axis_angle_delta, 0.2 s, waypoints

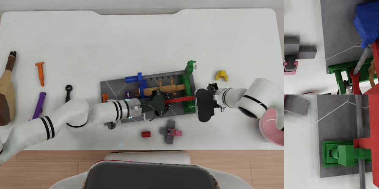R 318 -238 48, 26 3 -97, 96 12 26, 18. L 286 -85 115, 21 -85 -49, 97 12 21, 12. Camera 145 3 861, 22 1 -98, -2 -100 -2

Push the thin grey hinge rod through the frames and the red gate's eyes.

right position: 0.0 0.2 0.1; rotation: -0.06 -0.50 -0.86 0.2; gripper: 1.3
left position: 0.0 0.0 0.0; rotation: -0.34 0.10 0.94 0.1; gripper: 0.6
